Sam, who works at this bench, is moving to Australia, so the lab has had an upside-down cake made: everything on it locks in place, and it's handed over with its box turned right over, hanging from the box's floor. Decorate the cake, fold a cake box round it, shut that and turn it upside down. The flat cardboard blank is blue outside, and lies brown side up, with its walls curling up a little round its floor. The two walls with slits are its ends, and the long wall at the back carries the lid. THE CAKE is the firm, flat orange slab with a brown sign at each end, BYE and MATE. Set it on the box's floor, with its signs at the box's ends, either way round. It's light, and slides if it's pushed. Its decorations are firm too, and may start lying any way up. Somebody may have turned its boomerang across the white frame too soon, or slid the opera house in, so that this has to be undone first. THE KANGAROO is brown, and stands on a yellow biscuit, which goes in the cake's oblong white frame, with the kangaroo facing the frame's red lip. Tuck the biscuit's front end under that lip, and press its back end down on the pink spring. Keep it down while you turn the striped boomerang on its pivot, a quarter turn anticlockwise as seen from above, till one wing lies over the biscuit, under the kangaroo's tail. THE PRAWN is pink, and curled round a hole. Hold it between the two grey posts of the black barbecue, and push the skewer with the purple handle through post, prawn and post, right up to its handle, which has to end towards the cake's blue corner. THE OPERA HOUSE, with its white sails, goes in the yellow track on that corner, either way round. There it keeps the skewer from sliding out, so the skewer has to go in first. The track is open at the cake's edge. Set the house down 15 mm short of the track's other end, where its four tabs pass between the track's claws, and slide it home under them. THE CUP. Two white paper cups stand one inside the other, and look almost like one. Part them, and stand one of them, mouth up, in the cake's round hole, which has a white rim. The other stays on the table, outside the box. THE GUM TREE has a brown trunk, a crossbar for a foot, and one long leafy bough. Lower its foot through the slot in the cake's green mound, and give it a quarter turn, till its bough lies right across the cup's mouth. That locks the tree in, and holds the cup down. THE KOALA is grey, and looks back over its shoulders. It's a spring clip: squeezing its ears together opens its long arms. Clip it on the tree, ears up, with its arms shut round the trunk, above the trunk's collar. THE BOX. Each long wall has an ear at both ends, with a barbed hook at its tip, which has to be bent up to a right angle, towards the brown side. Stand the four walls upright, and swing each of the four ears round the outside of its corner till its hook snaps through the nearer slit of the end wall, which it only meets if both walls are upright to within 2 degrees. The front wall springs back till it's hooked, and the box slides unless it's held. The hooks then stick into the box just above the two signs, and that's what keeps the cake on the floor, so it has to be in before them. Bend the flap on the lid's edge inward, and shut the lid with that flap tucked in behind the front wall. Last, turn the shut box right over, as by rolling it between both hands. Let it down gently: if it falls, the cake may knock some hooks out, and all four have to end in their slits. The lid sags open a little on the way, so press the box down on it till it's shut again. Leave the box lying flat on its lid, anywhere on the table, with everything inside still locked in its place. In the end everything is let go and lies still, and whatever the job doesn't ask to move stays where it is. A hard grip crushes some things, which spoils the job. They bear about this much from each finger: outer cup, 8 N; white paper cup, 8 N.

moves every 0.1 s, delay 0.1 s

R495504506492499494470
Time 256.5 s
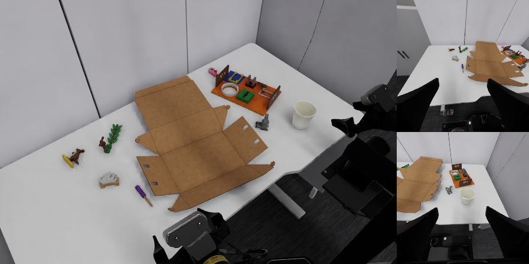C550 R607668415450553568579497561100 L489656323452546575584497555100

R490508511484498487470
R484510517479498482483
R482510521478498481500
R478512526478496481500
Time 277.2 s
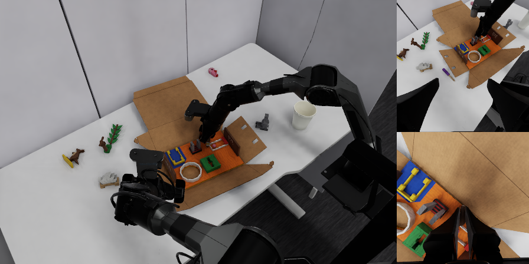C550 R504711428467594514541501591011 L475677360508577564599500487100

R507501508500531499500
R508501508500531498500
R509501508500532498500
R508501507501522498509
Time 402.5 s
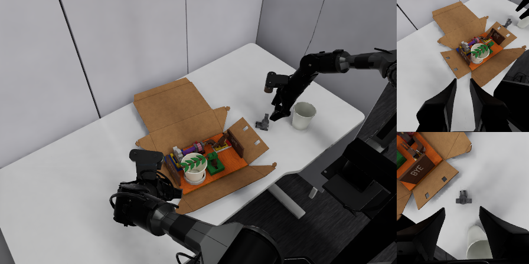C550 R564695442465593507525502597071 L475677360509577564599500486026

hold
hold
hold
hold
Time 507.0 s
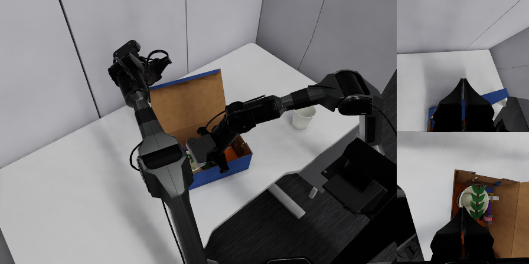C550 R502693387459591501454479586000 L469657443519567571582449525000

R501486498
R501488498
R500492498
R500497499
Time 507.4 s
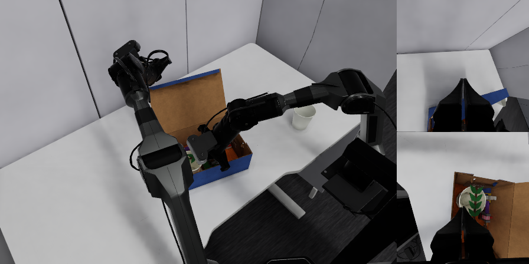C550 R502690387457591500455479587000 L469657443519567571582449525000

hold
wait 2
R520495499503499500500
R541490500506499501500
R552489500511499502500
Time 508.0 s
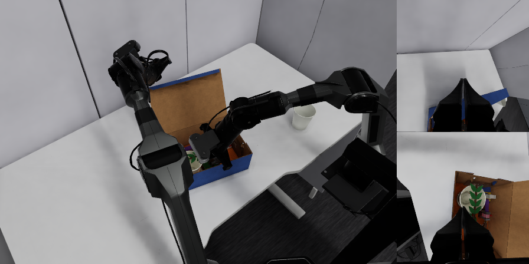C550 R505689387458591501455478586000 L469657443519567571582449525000

R551490500515498503500
R543494499520497504500
R538497498524496505500
R525506498525496505500
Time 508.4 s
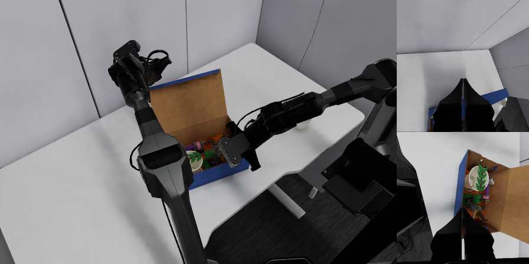C550 R523685386456588515453463580000 L469657443519567571582449525000

R515513499524497505500
R498526500519498504500
R486535501515499503500
R476545500511499501500 L501505498497500499500
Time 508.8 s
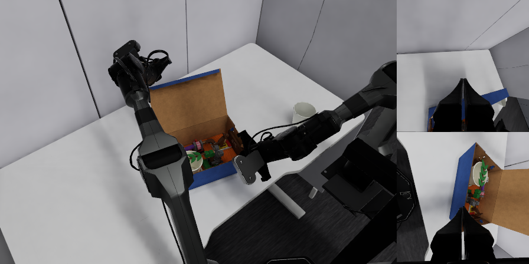C550 R526688385450580533453443567000 L469657443519567571582449525000

R472548500509499501500 L503511496495500499500
R475539500505498501500 L503510496495500499500
R479529501503498501500 L502509497496500499500
R487517500 L502508498497500500500
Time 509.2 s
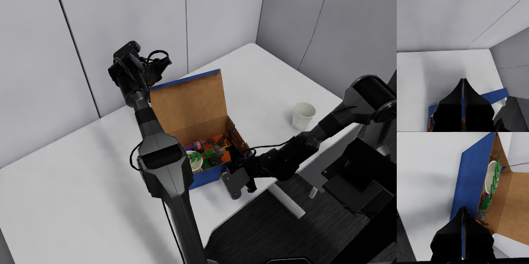C550 R519702386449576540453437561000 L470657443520568570582449526000

R493510501 L501507498497500500500
R497506502 L505505491
R498505501 L508501483
R498506501 L510498478
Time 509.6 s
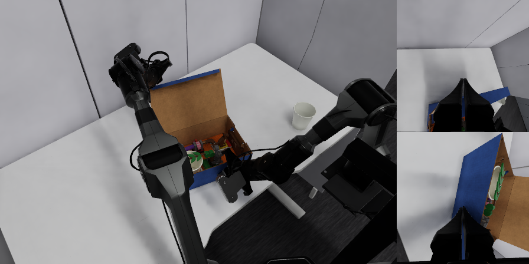C550 R517704385448576539453436561000 L470659441520570569581449528000

R499506501 L510495478
R499505501 L512496475
R499503501 L514498472
L516500468
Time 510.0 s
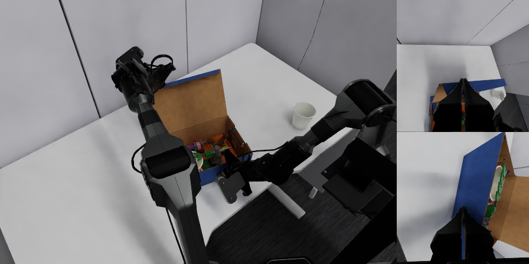C550 R516705385448576540452436560000 L473656433519570569582450529000

L516502467
L516506466
L515505467
L513504468500501499500
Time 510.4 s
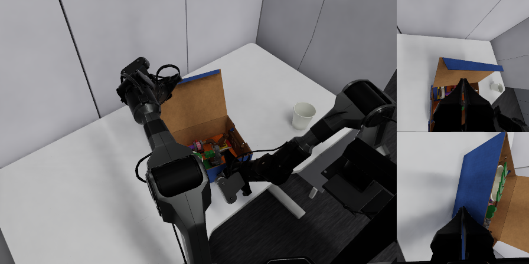C550 R516705386448576540452436560000 L479657421520571567582450529000

L512506469
L512509469499501498500
L511513469498501498500
L509515470497501497500
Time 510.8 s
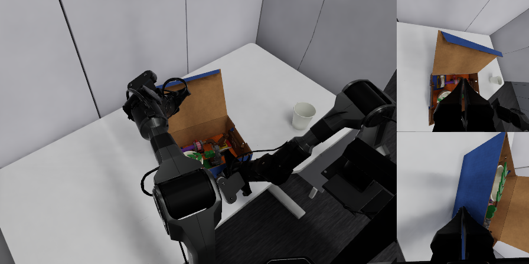C550 R516705386448576540452436560000 L484659410523572566582449528000

L508517471497501496500
L505519471497501496500
L503520470496501496500
R505494496 L502523472496502496500
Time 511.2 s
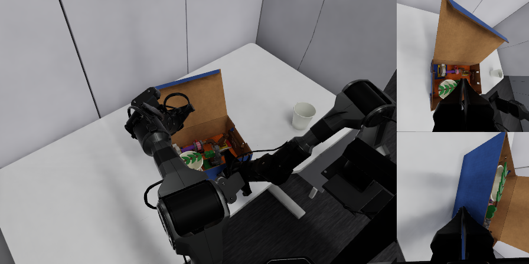C550 R516705386448576540452436560000 L487665400526574562580447529000

R509488492 L503525474495502496500
R513483488 L505526478496503495500
R517480487 L507526481496502495500
R514486492 L506521487497502496500
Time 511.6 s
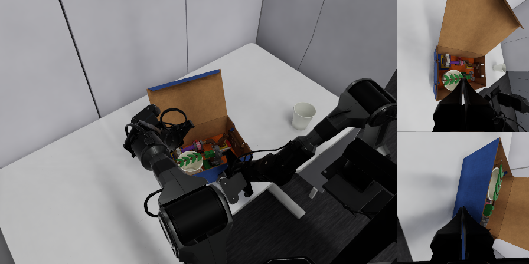C550 R518702383448576539453436561000 L488673392530576558579446530000

R510492496 L504516491498501498500
R507496499 L501512495
R506497500 L500511496
R506497501 L500511497500500499500
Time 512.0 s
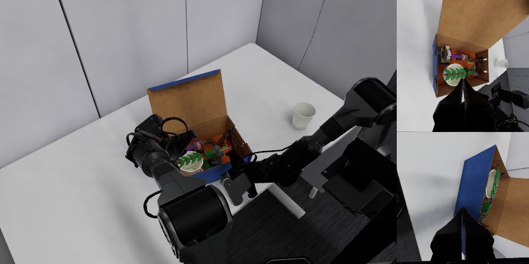C550 R519700381448576539452436560000 L490678388533577555578445530000

R506497501 L500512497
R505498501 L500513497499500498500
R503499500 L500514497
R501499499 L499511498
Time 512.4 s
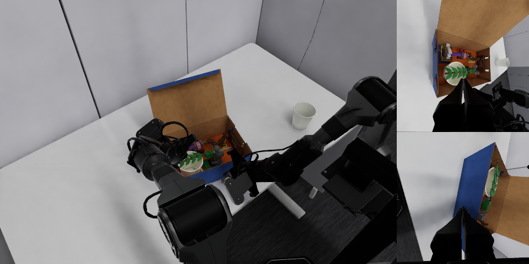C550 R520700382448576540453436560000 L491681387534576555578445529000

L498508499
L498505499
L498505500
L498505500
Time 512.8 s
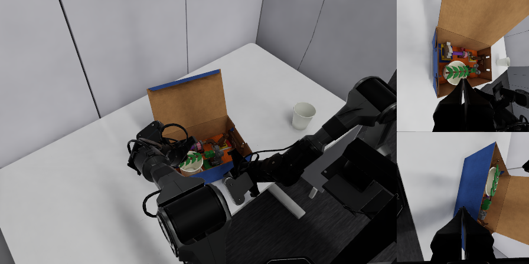C550 R521700382449576540452436560000 L491682387534576555578445529000

L498504500
L499503499
L499502499
hold
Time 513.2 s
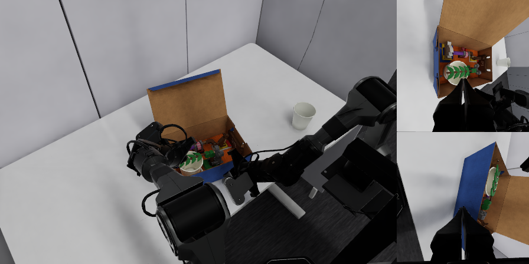C550 R521700382449576540452436560000 L491683387534576555577444530000

hold
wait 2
R509483512493504502500
R518465523487507503500
R525453533482510503500
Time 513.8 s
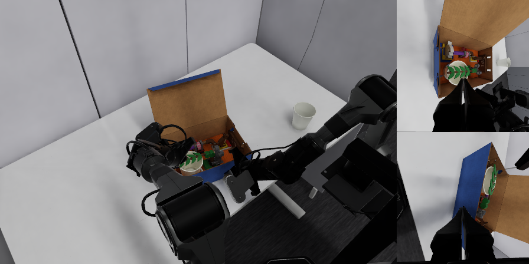C550 R522696383448576538455437563000 L490683387534576555577444530000

R527452535481510503500
R528453535480510503500 L519500500493501508500
R528453534481510503500 L537501500486502516500
R528453535481510502500 L546499500482502521500
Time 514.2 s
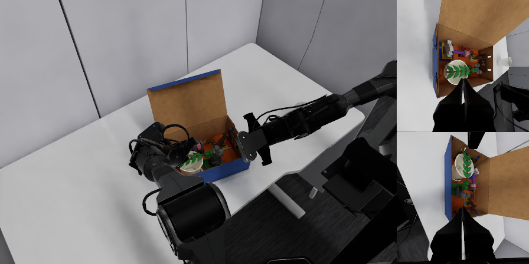C550 R530678395449581528467451581000 L494684387532580551579448532000

R527451534481510503500 L542496501483501522500
R522454536481509504500 L540494502493498524500
R517458537481508506500 L543495502500497525500
R507469540481506508500 L541499502506497524500
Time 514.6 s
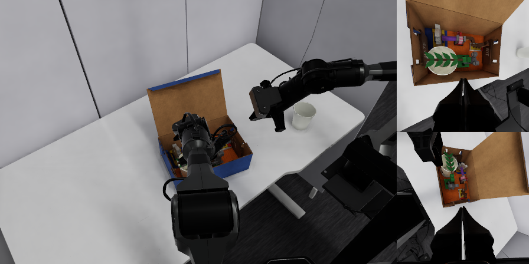C550 R539662408449584517480469593000 L510685386512593534590475536000

R500478543481504510500 L537499505511497521500
R487490548481502513500 L533512506512497519500
R478500552481501514500 L532525505511497517500
R469510556481499515500 L521543504508498512500
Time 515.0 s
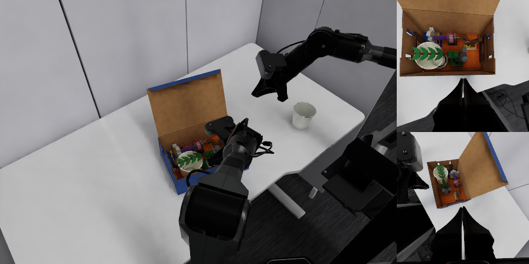C550 R539655423440580503488487598000 L522688386489590541593494537000

R466514558481499517500 L511553504506499506500
R465515560482499518500 L505537504504500502500
R465515560482499518500 L504517504503501500500
R465514561482499518500 L505501504503502500500
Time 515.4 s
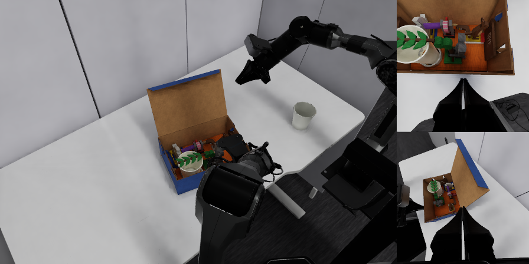C550 R529659441427567487488506599000 L525703386480587544592500540000

R466514560481500518500 L504498503
R478510540487500513500 L503499502
R490506521493500507500 L503499501
R497502507497500503500 L503499501
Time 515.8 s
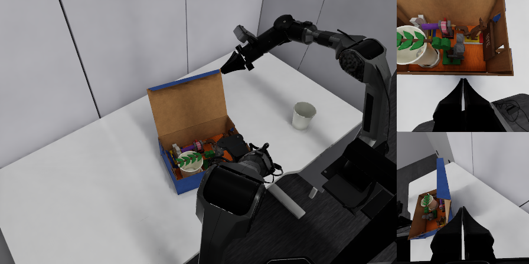C550 R520663458417551477486521597000 L526703386481587546592500539000

R499501503 L502499501
R499503503
R499504503
R500503503
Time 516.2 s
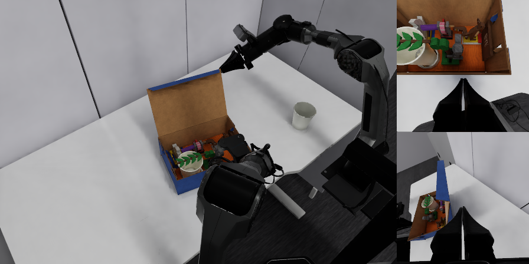C550 R519663458416549476485522596000 L526703387481586547592500538000

R500502503
R501501502
hold
hold
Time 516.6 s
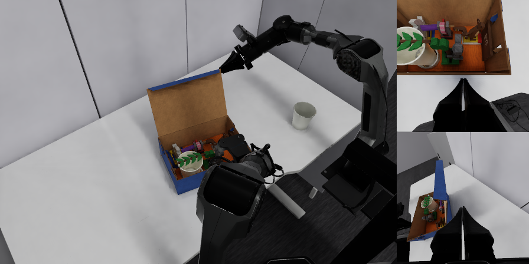C550 R519663459416549476486523596000 L526703387481586547592500538000

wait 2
R495504496 L500503502
R490507493 L499506504
R485510490 L499509505
R483513489 L498509506
R482513489 L498506505
R482513490 L497503503
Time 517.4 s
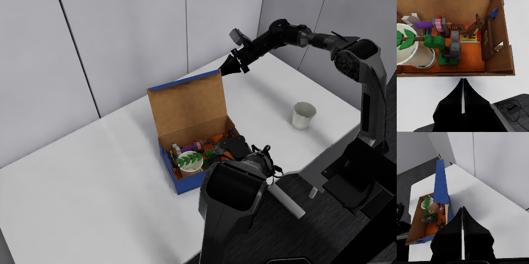C550 R515666456416549475485523596000 L527706387481586547593500537000

R487509493 L497500503
R493506496 L497499502
R499499492 L497500502
R502494486 L497500502
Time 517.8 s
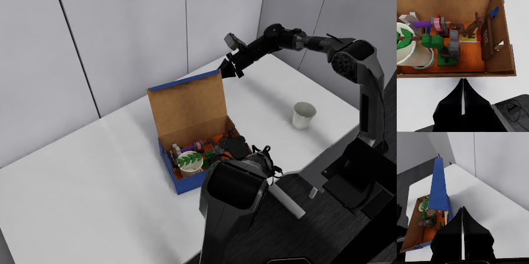C550 R512668454416549476486523596000 L527706388482586547593500537000

R503489480 L497499502
R503483477501500500500 L498499501
R504481475
R505480471500498500500
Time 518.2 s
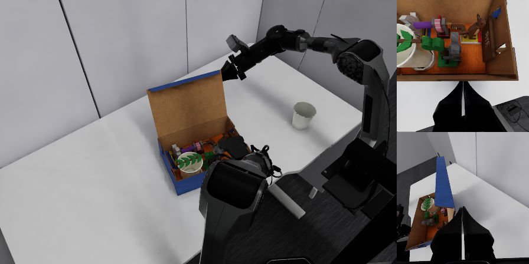C550 R514666450416549476487523596000 L526706388481586547593500538000

R507482465
R509484461
R511488457501498499500
R511491456502498498500
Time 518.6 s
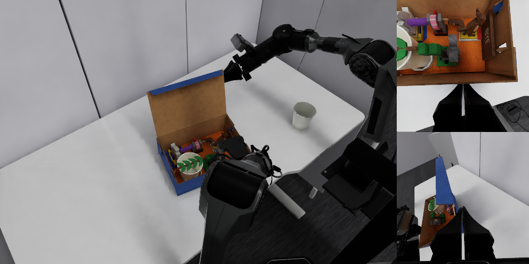C550 R516661443416549477487524596000 L526706388481586547593500538000

R512496455503498496500
R512500455504498494500
R512505455505498492500
R513509454505498491500
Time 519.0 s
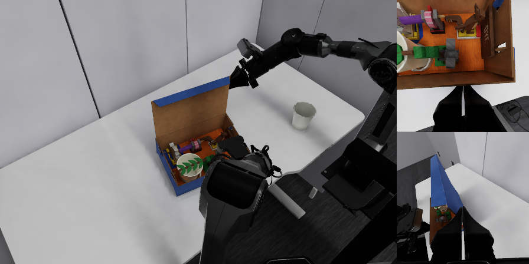C550 R520658432417552480489519598000 L526706388481586547593500538000

R513513454505498490500 L494493492
R512517455506498490500 L488487484
R512521456506498489500 L482482477
R512524458506499489500 L480479475
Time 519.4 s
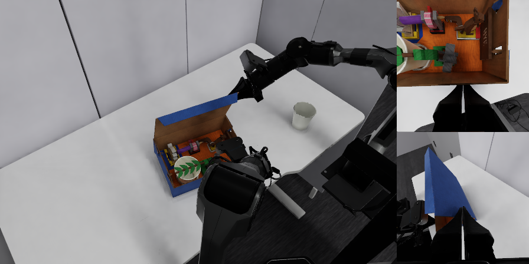C550 R523661421421560485491513599000 L524704385482587547593500537000

R512526462506499489500 L479478474
R511528464506499489500 L478478474
R510528468506499490500 L484485482
R509527473506500492500 L492493490
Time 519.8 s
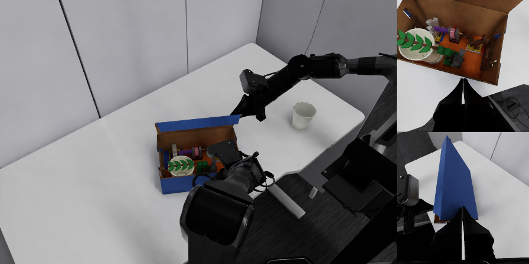C550 R525668410428569490493507599000 L518697378483586548593498537000

R508524479505500493500 L496501493
R508523484504499494500 L497503494
R507521487503499494500 L497503494
R507521488502499495500 L497504494
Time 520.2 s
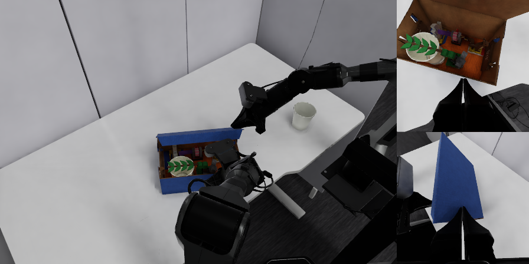C550 R526673405431572495495503600000 L518695377483585549593498537000

R507522489502499495500 L498503494
R507522489501498495500 L498503496
R507523490501498495500 L499501497
R507522491501498495500
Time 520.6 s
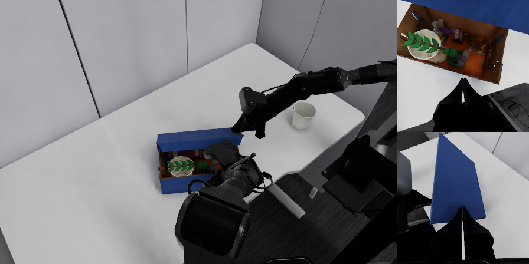C550 R526675404431572496496501600000 L517696376482586548593499538000

R507523491501498495500
R508524491501498494500
R508524491501498494500
R508522492501498494500
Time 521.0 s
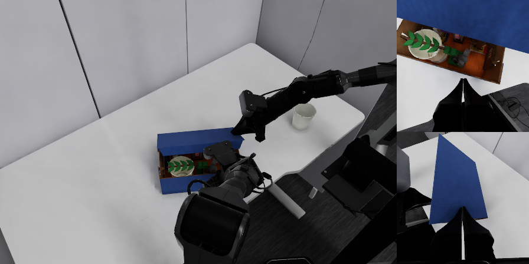C550 R526677403430572497496500600000 L517696376482586547593499538000

R508521493500498494500
R507519493500498494500
R508519493500498494500
R508518493500498494500
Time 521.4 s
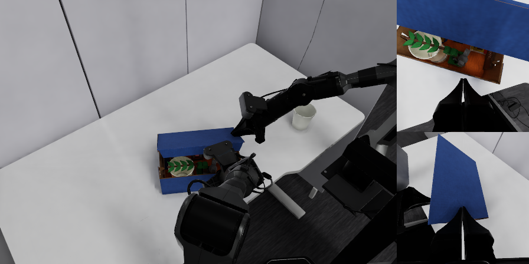C550 R526677403430572498496499600000 L517696376482586547593499538000

R508518493500498494500
R507516495500498494500
R505511497499499496500
R504507498499499497500
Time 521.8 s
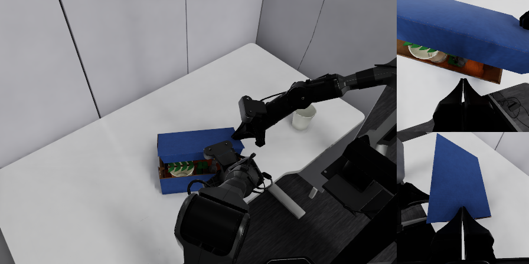C550 R527680402432574498495499600000 L517696376482586547593499538000

R504505498
R504505498
R503504499
R503503499
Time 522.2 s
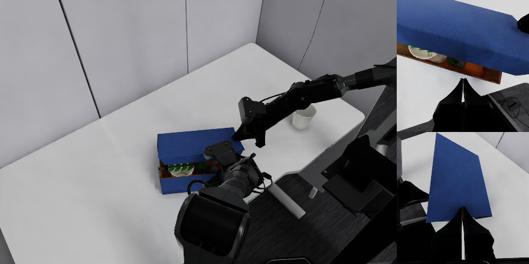C550 R527681401433574497495499600000 L517696376482586547593499538000

R503502499
R502501499
hold
R499498501
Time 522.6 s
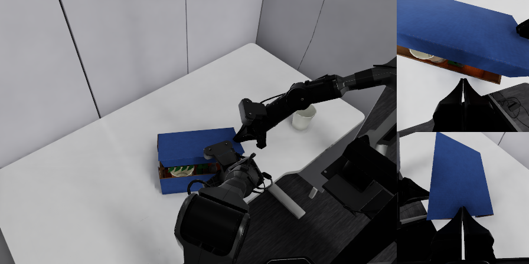C550 R528682401435576496494500600000 L517696376482586547593499538000

R499498501
R499503499
R499508497
R499508497
R499509497
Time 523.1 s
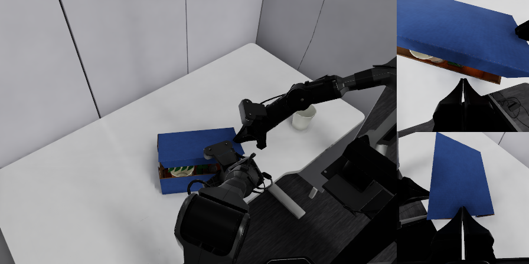C550 R528683401435575496494500600000 L517696376482586547593499538000

R499509497
R499510497
R499508498
R499509498
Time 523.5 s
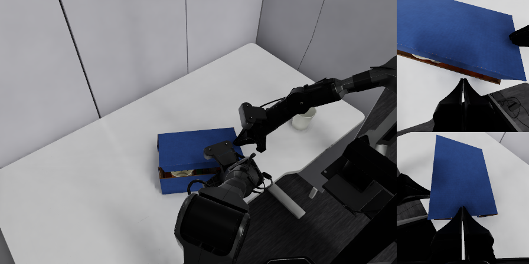C550 R528685400434575496495500600000 L517696376482586547593499538000

R499509498
R499509498
R499506499
R498504499
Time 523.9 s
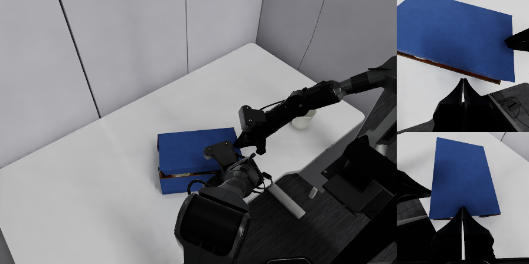C550 R528687399434575496495500600000 L517696376482586547593499538000

R499503499
R499502499
R499502500
R499502499
R499502499
R499501500
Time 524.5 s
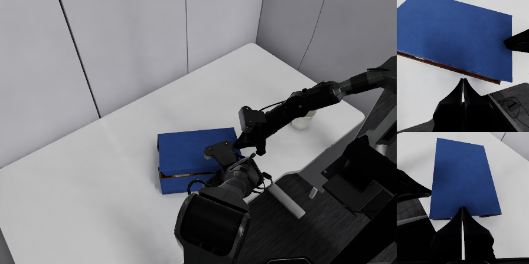C550 R528688399434575496495500600000 L517696376482586547593499538000

R499501500
hold
R498503499
R498504499
R497505499
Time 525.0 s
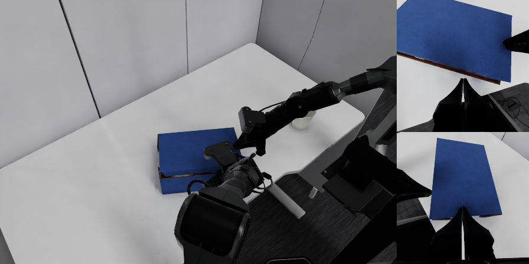C550 R528689399435576496494500600000 L517696376482586547593499538000

R497505499
R497503500
R497500500
R497500500
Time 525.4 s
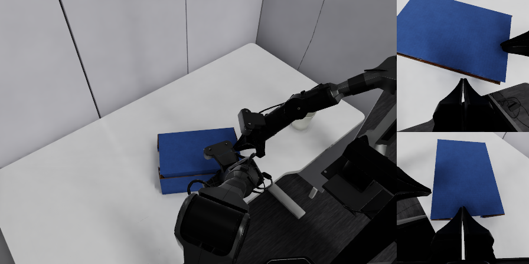C550 R528690399435576496494500600000 L517696376482586547593499538000

R497500500
R498500500
R498500500
R497500500
R498500500
R503486501494507500500 L494479502500498496500
R508472501488513499500 L489458504500496492500
R508474500485517499500 L481460507501493486500
